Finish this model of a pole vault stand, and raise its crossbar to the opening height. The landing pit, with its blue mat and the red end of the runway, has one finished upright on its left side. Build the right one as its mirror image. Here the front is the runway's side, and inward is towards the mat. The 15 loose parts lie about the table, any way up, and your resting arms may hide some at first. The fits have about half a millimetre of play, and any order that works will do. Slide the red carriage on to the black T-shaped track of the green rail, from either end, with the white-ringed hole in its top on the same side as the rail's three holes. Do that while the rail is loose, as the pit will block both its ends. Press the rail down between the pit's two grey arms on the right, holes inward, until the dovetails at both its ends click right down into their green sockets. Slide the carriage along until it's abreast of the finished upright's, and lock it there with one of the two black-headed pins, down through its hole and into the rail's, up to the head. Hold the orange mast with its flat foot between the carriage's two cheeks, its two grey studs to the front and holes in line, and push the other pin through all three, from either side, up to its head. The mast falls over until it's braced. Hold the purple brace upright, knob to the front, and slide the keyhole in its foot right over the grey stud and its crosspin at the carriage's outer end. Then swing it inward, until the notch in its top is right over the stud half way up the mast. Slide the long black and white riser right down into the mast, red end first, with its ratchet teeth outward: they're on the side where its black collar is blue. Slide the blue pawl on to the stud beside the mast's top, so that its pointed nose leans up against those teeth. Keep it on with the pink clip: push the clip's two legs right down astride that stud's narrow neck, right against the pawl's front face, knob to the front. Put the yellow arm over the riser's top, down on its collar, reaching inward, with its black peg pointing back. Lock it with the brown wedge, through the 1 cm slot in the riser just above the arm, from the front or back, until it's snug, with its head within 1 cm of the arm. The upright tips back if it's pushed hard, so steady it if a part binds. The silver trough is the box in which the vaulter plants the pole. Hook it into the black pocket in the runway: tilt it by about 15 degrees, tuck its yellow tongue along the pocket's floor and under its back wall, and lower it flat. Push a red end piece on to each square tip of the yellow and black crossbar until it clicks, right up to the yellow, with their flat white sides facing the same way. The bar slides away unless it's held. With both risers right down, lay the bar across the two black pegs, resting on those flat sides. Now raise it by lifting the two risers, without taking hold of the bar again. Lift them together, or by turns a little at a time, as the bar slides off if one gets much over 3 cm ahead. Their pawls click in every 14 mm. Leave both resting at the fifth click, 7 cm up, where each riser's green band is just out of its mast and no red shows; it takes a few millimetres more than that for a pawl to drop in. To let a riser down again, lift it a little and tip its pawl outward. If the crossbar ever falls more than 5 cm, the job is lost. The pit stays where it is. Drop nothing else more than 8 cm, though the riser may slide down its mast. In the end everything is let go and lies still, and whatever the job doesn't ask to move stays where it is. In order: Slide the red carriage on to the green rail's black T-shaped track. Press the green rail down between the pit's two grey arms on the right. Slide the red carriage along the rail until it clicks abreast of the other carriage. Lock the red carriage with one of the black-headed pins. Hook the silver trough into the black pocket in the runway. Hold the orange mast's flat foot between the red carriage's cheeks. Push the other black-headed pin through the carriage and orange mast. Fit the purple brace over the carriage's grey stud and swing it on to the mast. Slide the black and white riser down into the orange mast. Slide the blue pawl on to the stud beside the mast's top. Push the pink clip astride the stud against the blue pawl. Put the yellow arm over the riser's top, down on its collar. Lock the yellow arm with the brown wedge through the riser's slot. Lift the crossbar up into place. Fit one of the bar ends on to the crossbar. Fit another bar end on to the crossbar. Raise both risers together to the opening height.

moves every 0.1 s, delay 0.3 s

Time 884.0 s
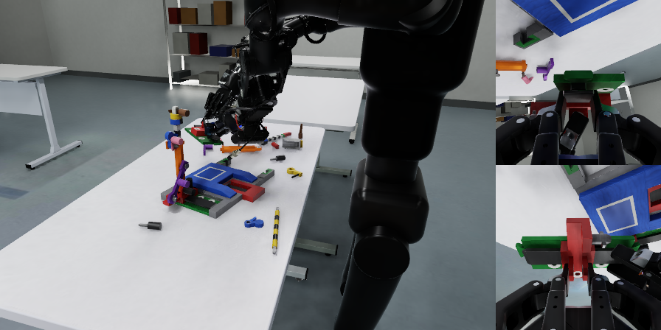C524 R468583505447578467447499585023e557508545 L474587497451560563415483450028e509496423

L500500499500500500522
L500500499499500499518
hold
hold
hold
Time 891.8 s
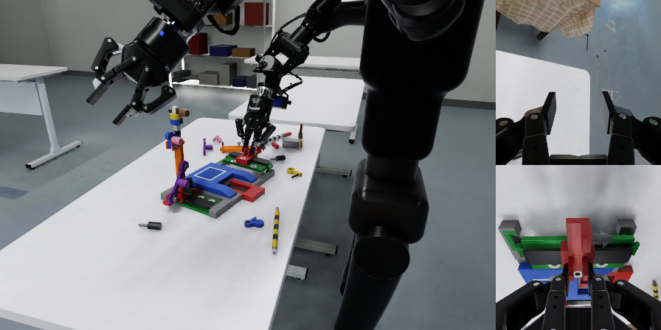C524 R499604504476586456414503552023e559507549 L442543389437567461423440520049e527455412

R498504502499500500490
R499504502
R500504501
R500503501
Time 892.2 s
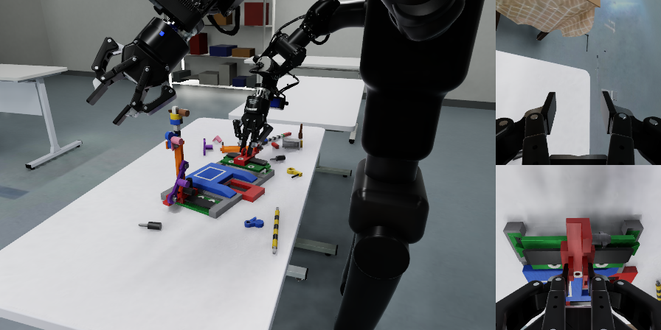C524 R497605505476586455414503552023e558509548 L442543389437567461423440520049e527455412

R500503501
R501503501
R501503500
R501503500
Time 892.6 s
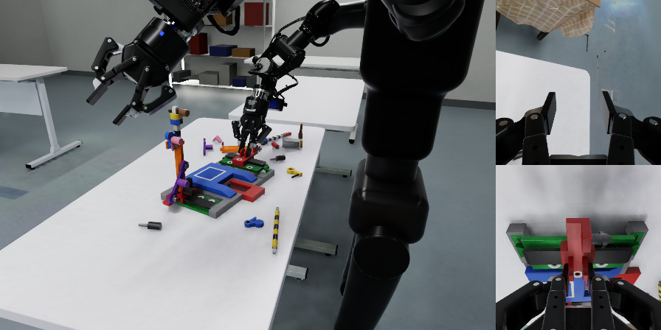C524 R497606506476586455415503552023e558510547 L442543389437567461423440520049e527455412

R501502500
R502501500
R502501500
R502501500
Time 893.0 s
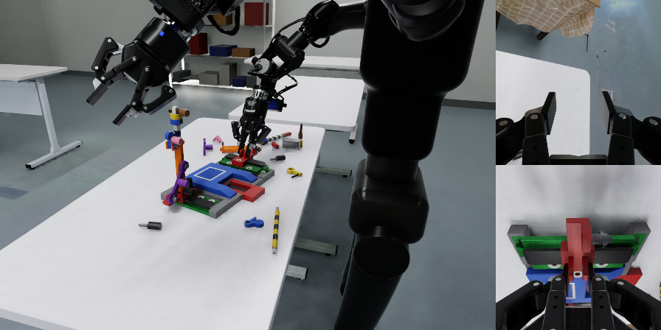C524 R496607506476586455415503552023e558511547 L442543389437567461423440520049e527455412

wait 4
R500501500
R500502500
R500502500
R500502499
hold
hold
